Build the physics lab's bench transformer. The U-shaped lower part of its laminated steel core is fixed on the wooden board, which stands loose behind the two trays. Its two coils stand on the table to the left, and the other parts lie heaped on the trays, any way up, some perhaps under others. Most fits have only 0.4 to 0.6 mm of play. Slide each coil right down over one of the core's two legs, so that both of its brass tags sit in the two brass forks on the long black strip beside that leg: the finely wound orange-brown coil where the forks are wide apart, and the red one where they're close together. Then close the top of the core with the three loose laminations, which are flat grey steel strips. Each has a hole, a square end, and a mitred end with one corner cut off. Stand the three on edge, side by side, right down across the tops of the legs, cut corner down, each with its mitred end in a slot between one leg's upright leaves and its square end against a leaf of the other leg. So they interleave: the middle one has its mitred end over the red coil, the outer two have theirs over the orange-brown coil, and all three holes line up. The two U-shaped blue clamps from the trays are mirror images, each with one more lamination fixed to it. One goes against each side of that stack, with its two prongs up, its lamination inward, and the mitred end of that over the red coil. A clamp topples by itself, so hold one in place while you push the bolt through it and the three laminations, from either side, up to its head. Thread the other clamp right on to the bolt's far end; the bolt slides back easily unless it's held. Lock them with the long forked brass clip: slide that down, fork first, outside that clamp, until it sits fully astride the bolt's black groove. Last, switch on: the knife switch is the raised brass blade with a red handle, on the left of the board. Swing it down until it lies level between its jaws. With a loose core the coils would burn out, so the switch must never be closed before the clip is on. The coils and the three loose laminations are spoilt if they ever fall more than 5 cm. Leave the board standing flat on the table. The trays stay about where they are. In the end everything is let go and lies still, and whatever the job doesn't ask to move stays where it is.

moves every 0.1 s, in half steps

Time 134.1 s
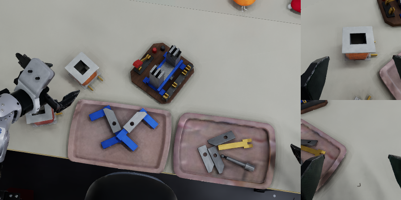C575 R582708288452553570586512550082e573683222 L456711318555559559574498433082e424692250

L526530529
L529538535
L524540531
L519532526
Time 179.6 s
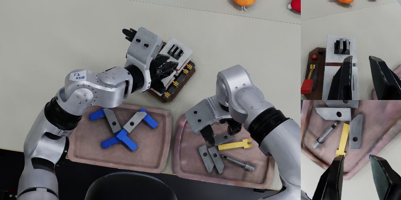C575 R544716293512596473463530588032e559658266 L513698324566556549573465441021e452688279

hold
hold
R503528494494500497493
R504550487487502494493
R507546489489502493500
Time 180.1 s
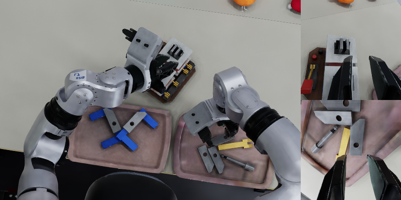C575 R544721291513594468464534587026e558660267 L513698324566556549573465441021e452688279

R509536493495502495500
R511536491498502496500e491502507
R507532491e491498507
R507524489
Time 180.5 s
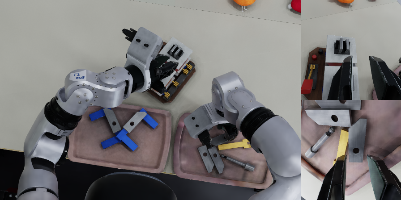C575 R545726290515593467465536586026e556661268 L513698324566556549573465441021e452688279

R503514494
R501506496
R501506496498500500474
R499504496498500500474
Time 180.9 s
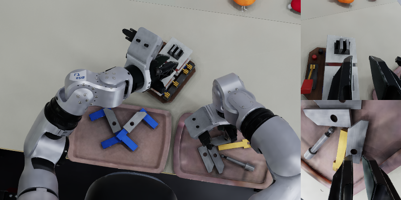C575 R545727290515593467465536587006e556662268 L513698324566556549573465441021e452688279

R499504496498500500488
R499504496
R501504496
hold
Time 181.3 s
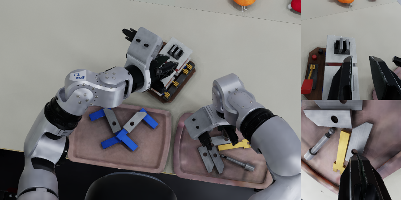C575 R545727290515593466465537586000e556662268 L513698324566556549573465441021e452688279

R500488500
R500476500
R500464500
R498460500
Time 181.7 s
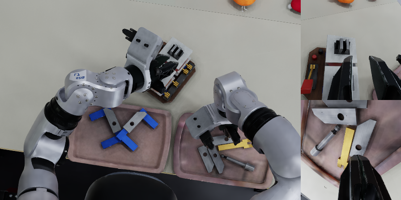C575 R546725289515593466466538586000e557660268 L513698324566556549573465441021e452688279

R498474502e498472498
R496486502e494480501
hold
hold
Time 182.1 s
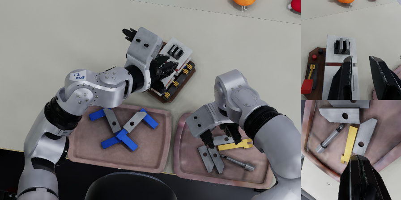C575 R546721289515593465466538586000e556657268 L513698324566556549573465441021e452688279

hold
R499496504
R498498502
hold
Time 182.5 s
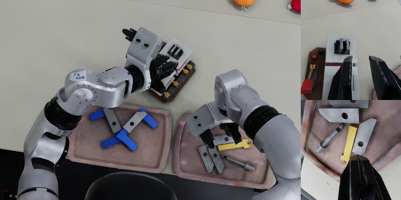C575 R545721289515593466466537586000e556657268 L513698324566556549573465441021e452688279

R495490509502500500514
R492480517502500500512
R491474521500500500521
R489472524500500500514
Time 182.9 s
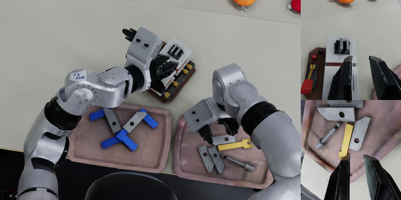C575 R544718292516593466465537586020e555656269 L513698324566556549573465441021e452688279

R494482517500502500508e483486508
R497490508e489488506
hold
R502502498
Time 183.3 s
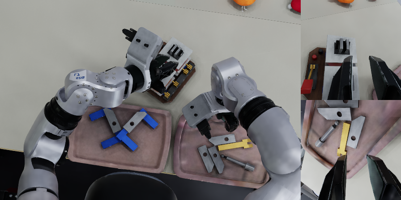C575 R543716293515593466466537586025e553654270 L513698324566556549573465441021e452688279

hold
hold
R500502498501494510500
R497502494503488520500
R493504491502482530506
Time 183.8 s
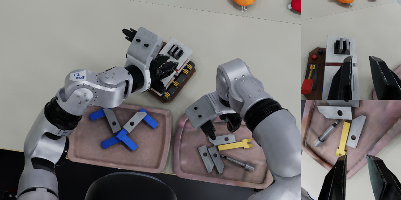C575 R544717293510594468461534586026e555654268 L513698324566556549573465441021e452688279

R484506488503476536506
R482506488505474540506
R482504488507474539500
R480502488509472539506e520502483
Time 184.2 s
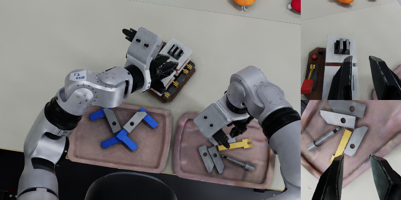C575 R542718291493595471443520580033e560656264 L513698324566556549573465441021e452688279

R479500491509472539505e516504486
R482502488511474539506
R485502490511476539500
R483498492515474536505
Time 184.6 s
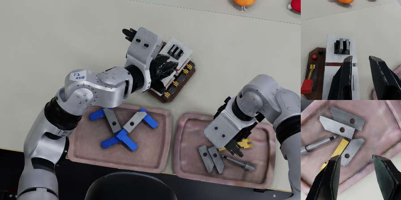C575 R540718289476594474430501571040e563657262 L513698324566556549573465441021e452688279

R483498494517472536500
R485498494519474534500
R485498494521474534500
R485496494522474533507
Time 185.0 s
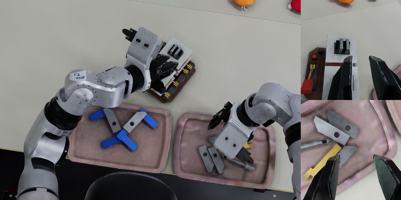C575 R537718288460589480422478558044e565660260 L513698324566556549573465441021e452688279

R485496492524474531507
R487494494526476529508
R489494493526476527505
R491496495527476521506
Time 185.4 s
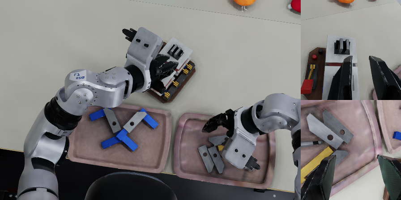C575 R535718287447584486420457542054e567663258 L513698324566556549573465441021e452688279

R493496495526478517500
R494496497528480513507
R493494495525482509505
R496494497529482502506
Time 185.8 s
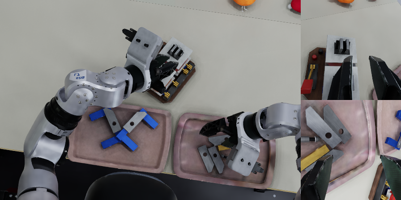C575 R534718287443582493420446526061e569666255 L513698324566556549573465441021e452688279

R498494498530482500500
R502498500533480494500
R504496501537480487500
R508496501536482479500
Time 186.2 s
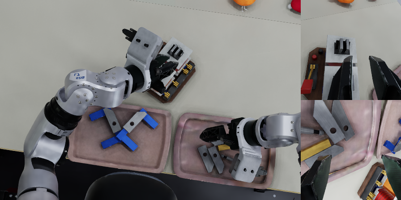C575 R535718286447585502415447507064e571666250 L513698324566556549573465441021e452688279

R508498501535484473500
R508500499530486470500
R512502498528486466500
R514502500526488464500
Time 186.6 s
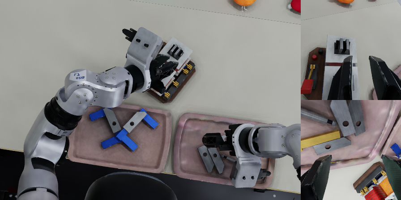C575 R537717286463592514407464490064e573663245 L513698324566556549573465441021e452688279

R518502498523490463500
R512502498515494476500
R512502496511496476500
R516504498512496470500
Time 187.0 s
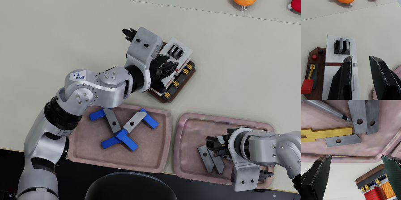C575 R540717287479595523403482484064e574662243 L513698324566556549573465441021e452688279

R512502496511498474500
R510504497509498477500
R514504496509498477500
R508502497506498485500
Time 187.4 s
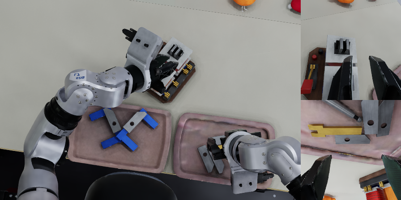C575 R542718286491596528402497482064e574662243 L513698324566556549573465441021e452688279

R504502498503498492500
R504502498
R501502496
R499502496
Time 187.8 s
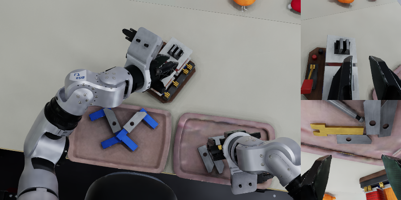C575 R542718287494596529402499481064e574661243 L513698324566556549573465441021e452688279

R501502496
hold
hold
hold
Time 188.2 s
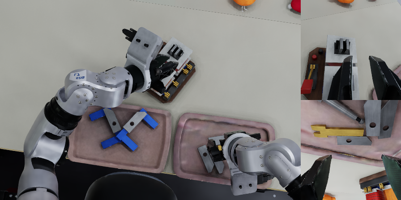C575 R542718286494596529402499481064e574661243 L513698324566556549573465441021e452688279

hold
hold
R498526512502502502507
R497548523502504502507
R499544520
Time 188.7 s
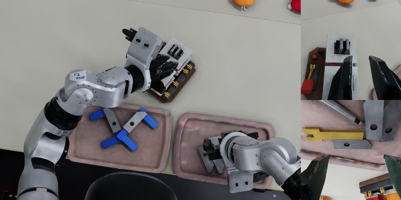C575 R541723288493595529402499482070e573665245 L513698324566556549573465441021e452688279

R504536516
R502534514
R499530510
R501520508
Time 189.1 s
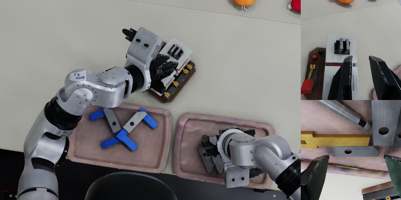C575 R541728290494595530401499483070e573668247 L513698324566556549573465441021e452688279

R502512504
R500506500
R500504498500500500460
R500504498500500502460
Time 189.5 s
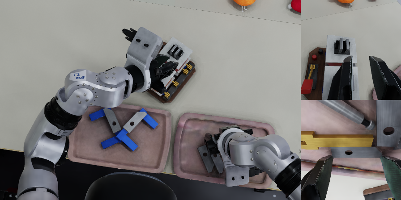C575 R542729291494595531401499483059e572669247 L513698324566556549573465441021e452688279

R498504496498500502460
R498504496498500500460
R498504496498500500460
R499490496
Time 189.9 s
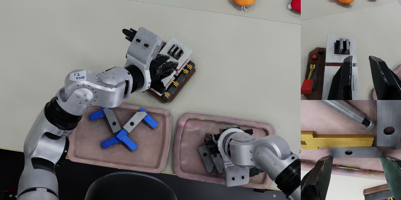C575 R542729291494595531401499483059e573669247 L513698324566556549573465441021e452688279

R498478496
R498466498
R496460502
R496470502
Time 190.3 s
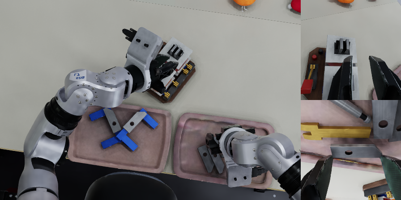C575 R542724290494595530401499483059e573666247 L513698324566556549573465441021e452688279

R496482502
R498490502
R499490506
R499492506
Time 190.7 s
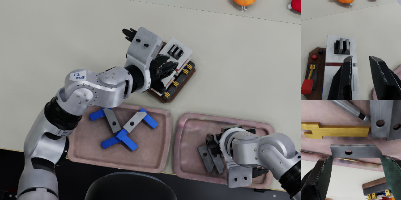C575 R542723290494595529401499483059e573665246 L513698324566556549573465441021e452688279

R499492506
R499494504
R498496502
hold
